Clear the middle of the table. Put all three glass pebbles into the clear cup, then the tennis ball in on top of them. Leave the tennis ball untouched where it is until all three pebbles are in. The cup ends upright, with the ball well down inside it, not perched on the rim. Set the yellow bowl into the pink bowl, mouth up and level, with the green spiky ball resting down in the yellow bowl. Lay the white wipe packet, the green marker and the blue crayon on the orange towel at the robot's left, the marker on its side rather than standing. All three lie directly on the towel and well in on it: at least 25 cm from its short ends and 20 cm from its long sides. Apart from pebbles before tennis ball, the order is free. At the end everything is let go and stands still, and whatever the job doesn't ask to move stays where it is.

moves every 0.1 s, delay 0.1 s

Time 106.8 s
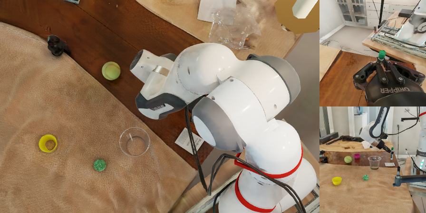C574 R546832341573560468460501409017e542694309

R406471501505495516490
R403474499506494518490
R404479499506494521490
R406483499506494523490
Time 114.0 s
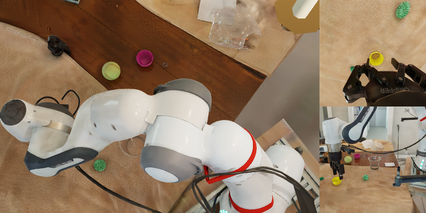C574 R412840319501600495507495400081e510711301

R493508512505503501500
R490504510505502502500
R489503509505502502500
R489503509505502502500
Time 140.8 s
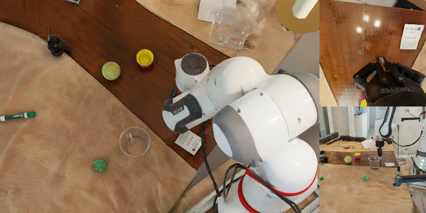C574 R523846354501600498444499417016e553687299

R456422448502504501490
R457423446502505501490
R458426446503506501490
R460429448503506501490
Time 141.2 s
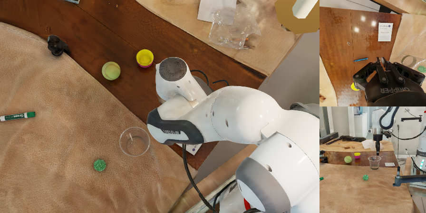C574 R508828343501600498443498418016e560682279

R458435449503506500490
R455438450502506500490
R453455456502506500490
R452472461501505500490
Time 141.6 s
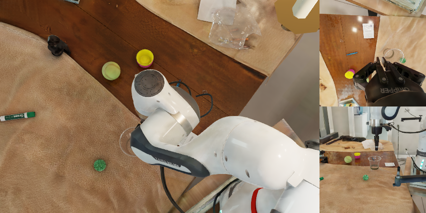C574 R494811329500600499440499420016e568681264

R463504470500505500490
R473529476500505499490
R486539484499505499490
R495541489499504499490
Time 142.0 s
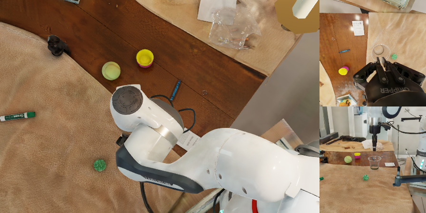C574 R482812320500600500438500422016e566681264

R500528493
R502514496
R501503498502502501490
R501497500503502501490
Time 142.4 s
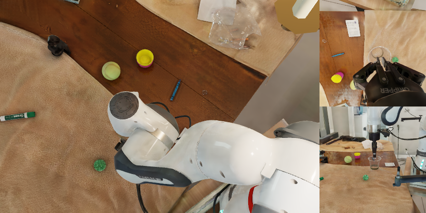C574 R482819318501600497437498422016e560681270

R501495500503502501490
R502495499503502501490
R503496499503501501490
R504496500
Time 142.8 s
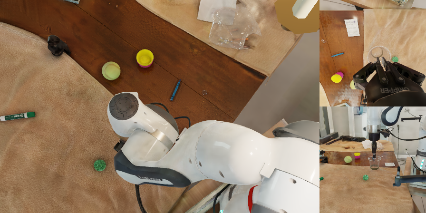C574 R481819318500600498436499423016e560681270

R505496501
R504497501
R502498501
hold
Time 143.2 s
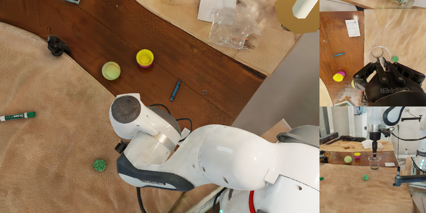C574 R482818318500600500436500423016e561681268

hold
hold
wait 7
R497510501
R495518501
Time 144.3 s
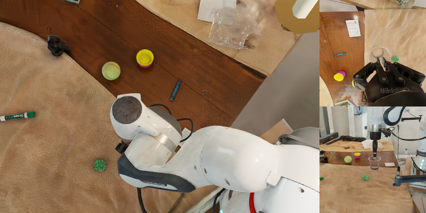C574 R482818318500600500436500423016e561681269

R495533501
R497545501
R501544500
R504537499
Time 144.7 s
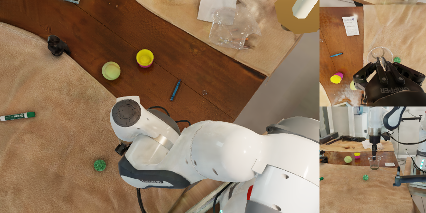C574 R481826318499600501436500423016e556682273

R503523500
R501511501
R500503501500501500514
R499499502501501500508
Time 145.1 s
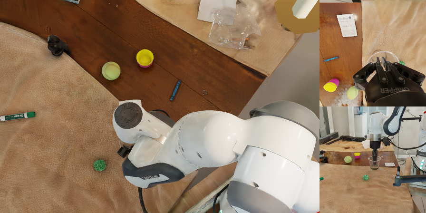C574 R482833318500600499436499423016e550683280

R499499502501500500508
hold
R503501499
R503501499
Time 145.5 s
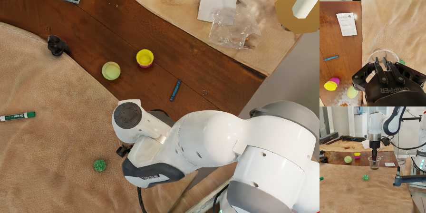C574 R481833318499600500436499423024e550683280

R503501499
R503501500
R502501500
R502501499
R502501499
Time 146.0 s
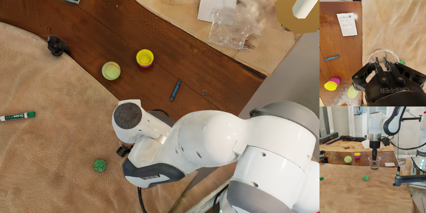C574 R481833318500600500436500423024e551683280

R504494498
R505487498
R507478497
R508469497
R508453499
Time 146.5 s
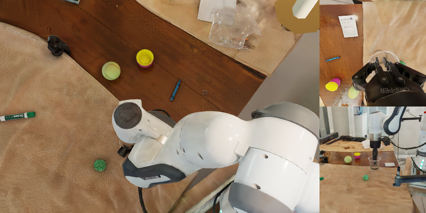C574 R483831318501600500435501424024e553682277

R509440499
R514432506
R518429512500499503500
R527446523499499504526
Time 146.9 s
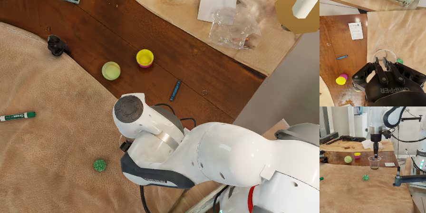C574 R487820320503600501435503424024e561681268

R533465531499500504526
R541491540498500504524
R549510546498500503514
R554522551498500502500
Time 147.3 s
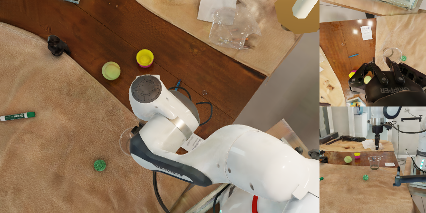C574 R498810330502600501433502426048e570682261

R555527554
R554529556499499502500
R553530557500500502500
R552532559
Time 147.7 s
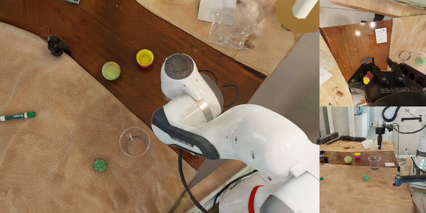C574 R517818345502600500430501428051e568681267

R552534560500499502500
R547544557500499502500
R543553554
R531560541
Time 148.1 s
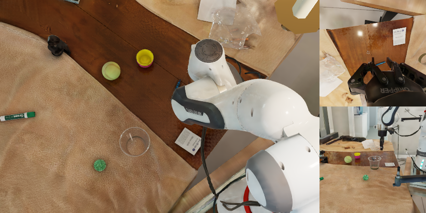C574 R533828358500600500428500430051e564682281

R520565529
R509554518
R503542511
R500524511
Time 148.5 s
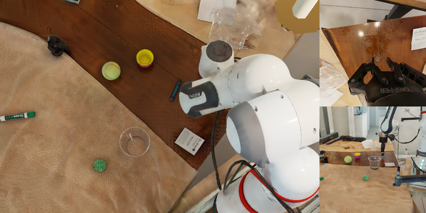C574 R541847363501600499429500430051e558686301

R498510512
R497501513
R497497513
R498497511
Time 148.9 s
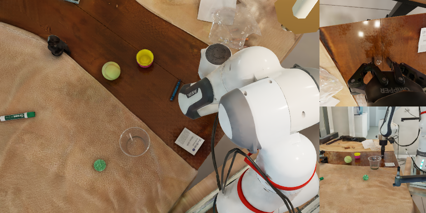C574 R541849365501600499429500429051e556689306

R499499506
R500500502
hold
hold
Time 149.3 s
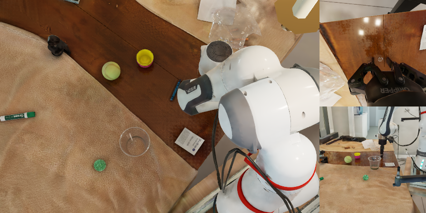C574 R541849366500600500430500429051e556689307

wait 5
R500502499
R500505499500501500500
R500505499
R500504499
